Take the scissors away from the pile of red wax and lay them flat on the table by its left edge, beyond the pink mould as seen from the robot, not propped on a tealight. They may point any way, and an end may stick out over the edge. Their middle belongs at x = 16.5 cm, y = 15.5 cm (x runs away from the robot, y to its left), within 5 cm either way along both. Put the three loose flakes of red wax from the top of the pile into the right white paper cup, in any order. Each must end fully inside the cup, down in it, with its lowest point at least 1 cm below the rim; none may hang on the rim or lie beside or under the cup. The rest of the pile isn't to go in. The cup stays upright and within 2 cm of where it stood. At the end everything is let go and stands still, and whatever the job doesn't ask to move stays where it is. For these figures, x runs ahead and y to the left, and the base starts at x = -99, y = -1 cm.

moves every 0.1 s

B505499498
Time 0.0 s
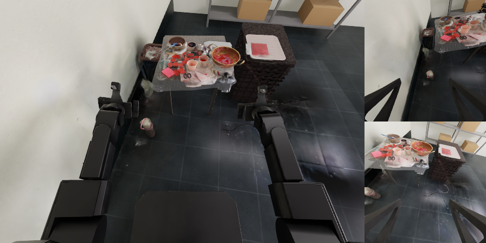C560 R573632349508554584599485500099e580606232 L434628350490553584598518501099e429606233

R497503500 B510497497
R497503500 B514496496
R497502500 B518495495
R497501500 B519494495
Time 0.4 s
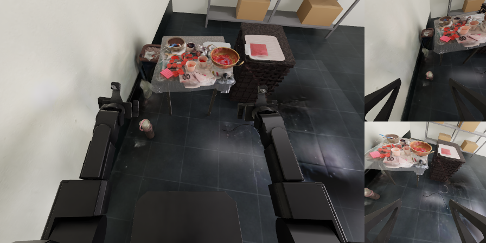C560 R573632349508554584599485500099e580606232 L434628350490553584598518501099e428606233

R497501500 B520493495
R498501500 B520493495
B520493496
B520493496
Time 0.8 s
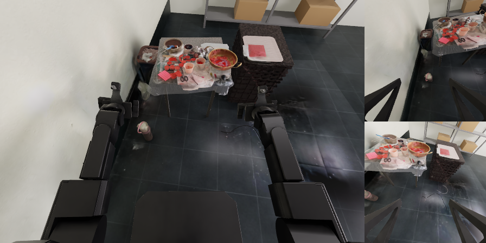C560 R573632349508554584599485500099e580606232 L434628350490553584598518501099e428606233

B520493496
B520493495
B519493495
B519493495
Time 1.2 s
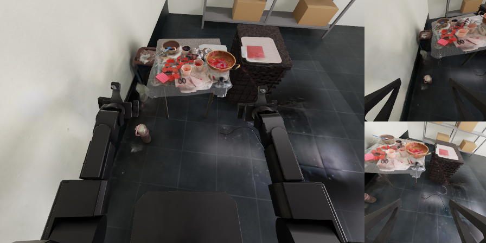C560 R573632349508554584599485500099e579606232 L434628350490553584598518501099e428606233

B519493495
B520493496
B520493496
B520493495
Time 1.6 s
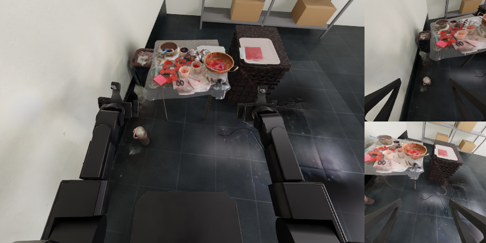C560 R573632349508554584599485500099e580606232 L434628350490553584598518501099e428606233

B520493495
B520493495
B520493495
B520493496
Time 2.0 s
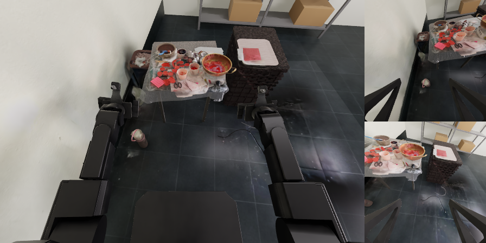C560 R573632349508554584599485500099e579606232 L434628350490553584598518501099e428606233

B519493496
B519493495
B519493495
B520493495
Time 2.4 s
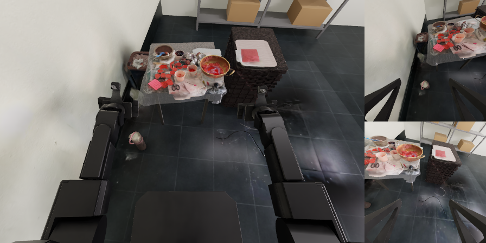C560 R573632349508554584599485500099e579606232 L434628350490553584598518501099e428606233

B520493495
B520494496
B520494496
B520494495
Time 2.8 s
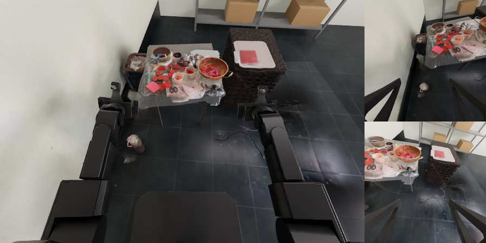C560 R573632349508554584599485500099e580606232 L434628350490553584598518501099e429606233

B520493495
B520493495
B520493495
B519493496
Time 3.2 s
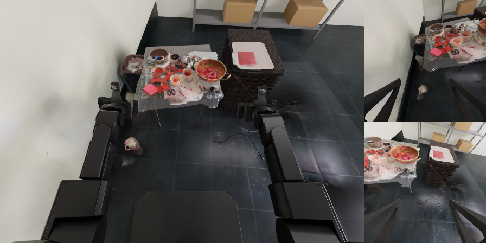C560 R573632349508554584599485500099e579606232 L434628350490553584598518501099e428606233

B519493496
B519493495
B520493495
B520493495
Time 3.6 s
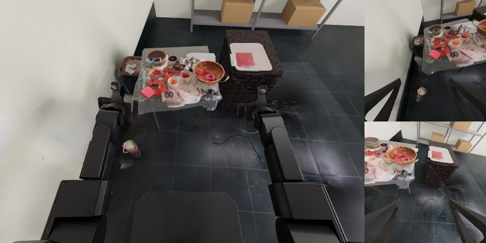C560 R573632349508554584599485500099e579606232 L434628350490553584598518501099e428606233

B520493495
B520493496
B520493496
B520493496
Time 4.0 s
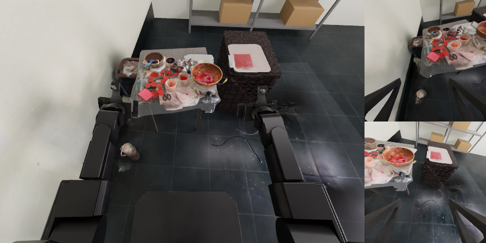C560 R573632349508554584599485500099e580606232 L434628350490553584598518501099e428606233

B520493495
B520493495
B520494495
B519494495
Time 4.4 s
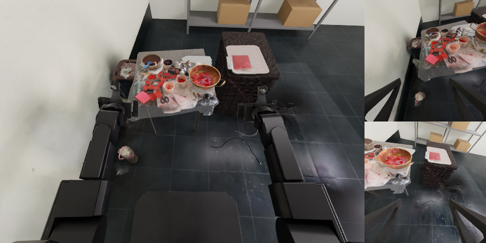C560 R573632349508554584599485500099e580606232 L434628350490553584598518501099e428606233

B519494495
B519493495
B520493496
B520493496
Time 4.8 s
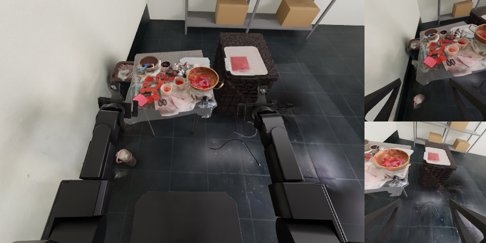C560 R573632349508554584599485500099e579606232 L434628350490553584598518501099e428606233

B520493496
B520493495
B520493495
B520493495
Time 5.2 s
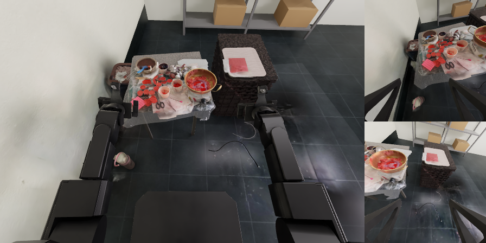C560 R573632349508554584599485500099e579606232 L434628350490553584598518501099e428606233

B520493495
B520493496
B520494495
B520494495
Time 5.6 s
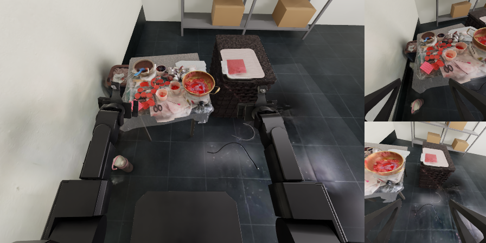C560 R573632349508554584599485500099e580606232 L434628350490553584598518501099e428606233

B520494495
B519493495
B519493496
B519493496
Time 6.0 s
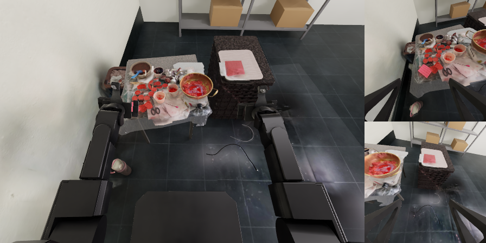C560 R573632349508554584599485500099e579606232 L434628350490553584598518501099e428606233

B520493496
B520493495
B520493495
B520493495
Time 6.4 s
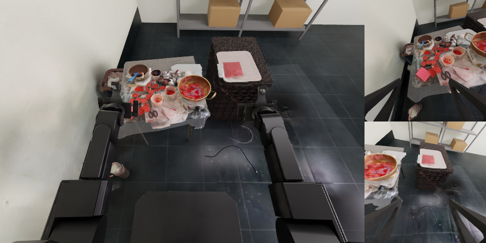C560 R573632349508554584599485500099e579606232 L434628350490553584598518501099e428606233

B520493495
B520494495
B520494496
B520494496
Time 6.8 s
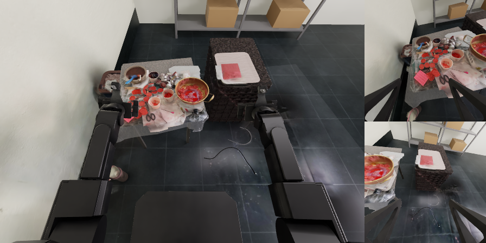C560 R573632349508554584599485500099e580606232 L434628350490553584598518501099e428606233

B520493495
B520493495
B520493495
B520493495
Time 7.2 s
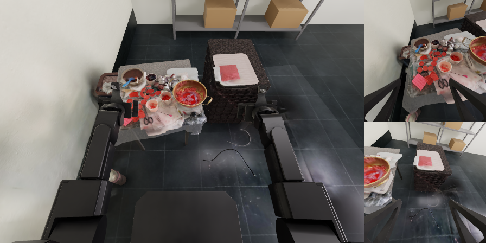C560 R573632349508554584599485500099e579606232 L434628350490553584598518501099e428606233

B520493496
B520493496
B520493495
B519493495
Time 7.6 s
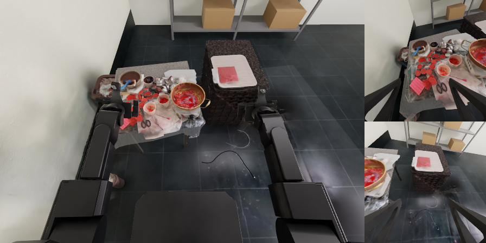C560 R573632349508554584599485500099e579606232 L434628350490553584598518501099e428606233

B519494495
B519494495
B520494495
B520493496
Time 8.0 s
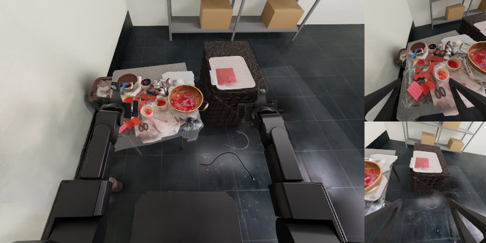C560 R573632349508554584599485500099e580606232 L434628350490553584598518501099e428606233

B520493496
B520493495
B520493495
B520493495
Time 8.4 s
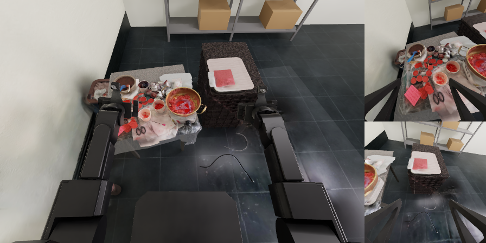C560 R573632349508554584599485500099e579606232 L434628350490553584598518501099e428606233

B520493495
B520494496
B520494496
B520494495
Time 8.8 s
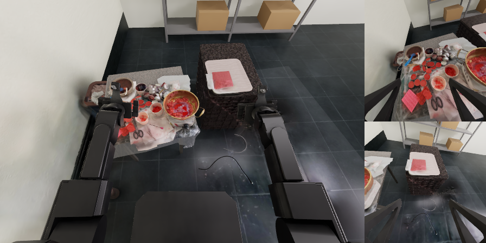C560 R573632349508554584599485500099e580606232 L434628350490553584598518501099e429606233

B520493495
B520493495
B520493495
B520493496
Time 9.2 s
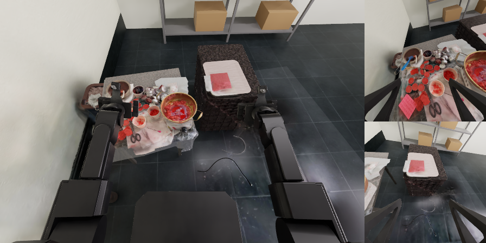C560 R573632349508554584599485500099e579606232 L434628350490553584598518501099e428606233

B520494496
B520494495
B520494495
B520493495
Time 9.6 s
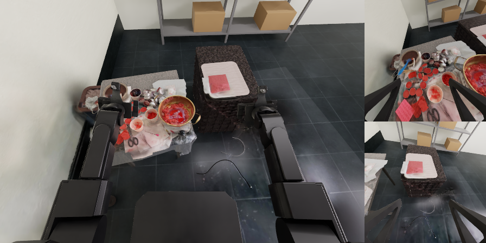C560 R573632349508554584599485500099e580606232 L434628350490553584598518501099e428606233

B520493496
B520493496
B520493495
B520493495
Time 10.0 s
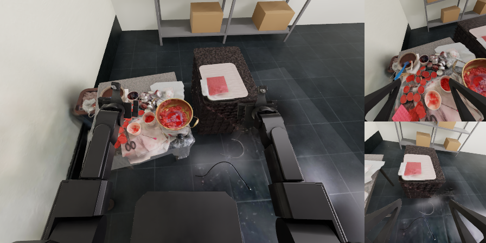C560 R573632349508554584599485500099e579606232 L434628350490553584598518501099e428606233

B520493495
B519494495
B519494495
B519494496
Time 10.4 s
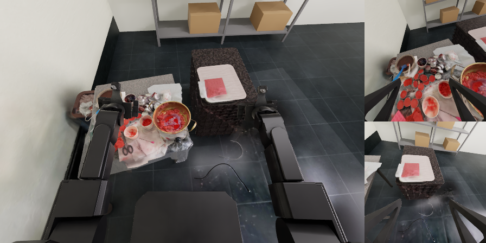C560 R573632349508554584599485500099e580606232 L434628350490553584598518501099e428606233

B520493496
B520493496
B520493495
B520493495
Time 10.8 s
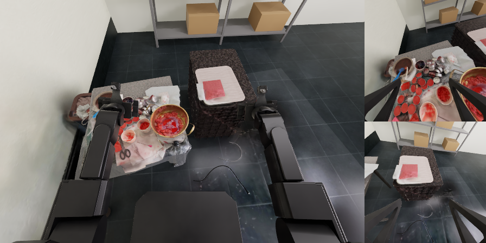C560 R573632349508554584599485500099e579606232 L434628350490553584598518501099e428606233

B520494495
B520494495
B520494496
B520493496
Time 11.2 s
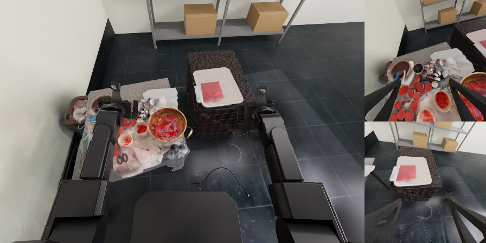C560 R573632349508554584599485500099e580606232 L434628350490553584598518501099e428606233

B520493495
B520493495
B520493495
B520494495
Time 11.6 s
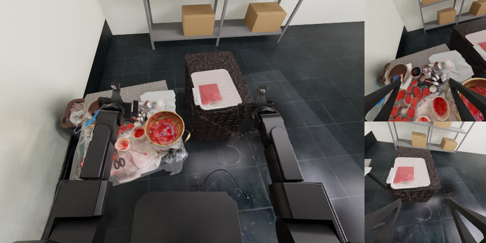C560 R573632349508554584599485500099e579606232 L434628350490553584598518501099e428606233

B520494496
B520494496
B515495497
B510496498
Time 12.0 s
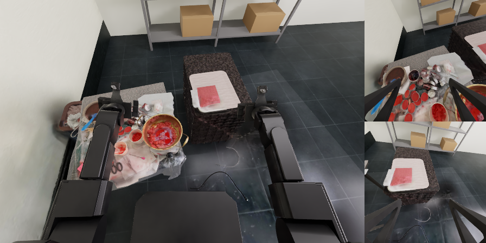C560 R573632349508554584599485500099e579606232 L434628350490553584598518501099e428606232

B506498499
hold
hold
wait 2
L499505491498498499495
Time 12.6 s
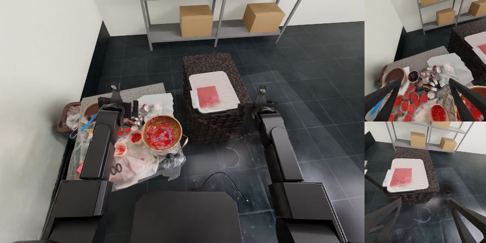C560 R573632349508554584599485500099e579606232 L434628350489553584598518501098e429606232

L498510482495497497495
L498514472492495496488
L498518466491494495491
L501513471494496495500
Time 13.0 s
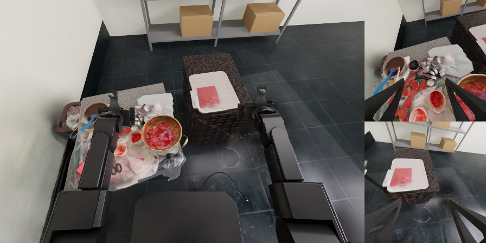C560 R573632349508554584599485500099e579606232 L432634340487563577599514505085e430607226

L500512471494495495490
L497513469492494496490
L500514469492494495495
L499516468492494495491
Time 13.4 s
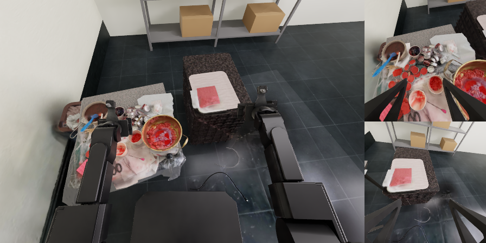C560 R573632349508554584599485500099e579606232 L430640328485572568599510512072e432607218

L499515467492494495491
L498515468492494495495
L499515468492494495490
L498515467492494495490
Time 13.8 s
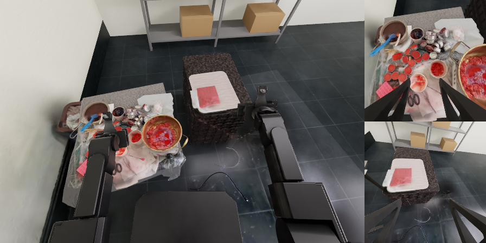C560 R573632349508554584599485500099e579606232 L429647316484580557598506519056e434607210

L499515468492495495495
L498516467492494495490
L498515467492493495490
L499515468492494495495
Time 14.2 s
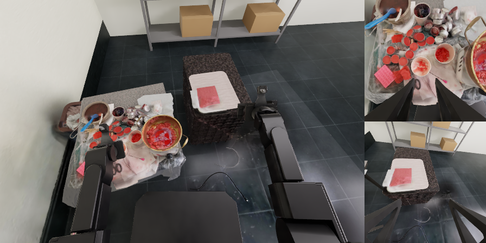C560 R573632349508554584599485500099e579606232 L427653303485588546597503526043e436606203

L499516467492494495491
L497516466491494496490
L498516467491494495495
L499517468491494495490
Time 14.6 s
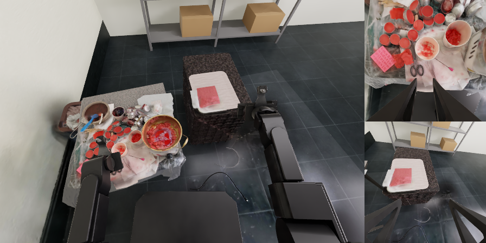C560 R573632349508554584599485500099e579606232 L426659291487593534594501533030e438605197

L498519468491494496490
L499520468491494495495
L500516476493496496500
L498516491496497498500
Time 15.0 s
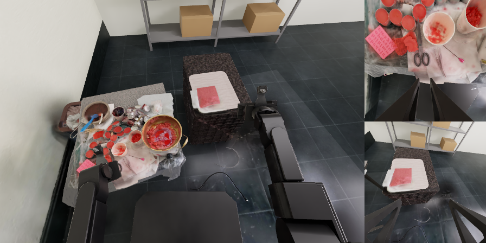C560 R573632349508554584599485500099e579606232 L425664282489596524592501538022e438604194

L497518501
L496520503
L495514506
L496510504499499499500
